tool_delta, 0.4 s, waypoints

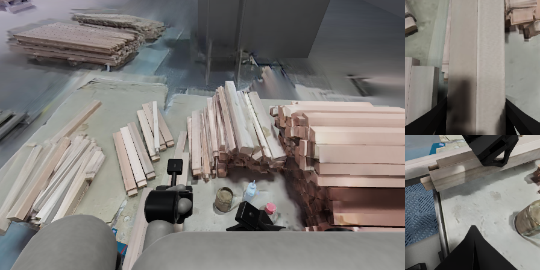R 76 534 181, -74 58 34, 41 -1 91, 0. L -75 593 309, 1 84 54, 100 0 -2, 50. Base. Camera 681, 0 71 70, 100 -1 0

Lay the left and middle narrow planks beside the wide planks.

R500500500500500500500 L500500500500500500460 B481496500
